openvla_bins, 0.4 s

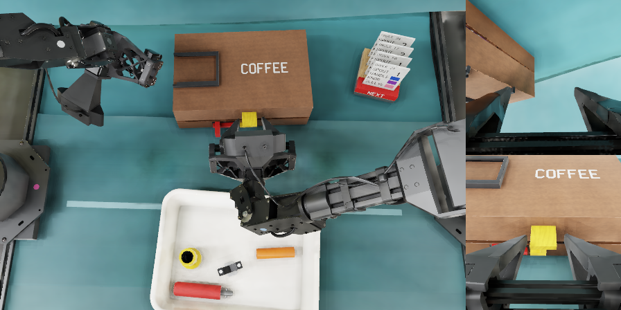R 34 -57 773, -2 -78 63, 100 -4 -2, 41. L -175 -185 773, 27 -16 95, -86 -49 16, 69. Camera 792, -2 -30 -95

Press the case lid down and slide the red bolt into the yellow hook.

123 161 105 127 121 122 154 128 128 128 128 128 128 252
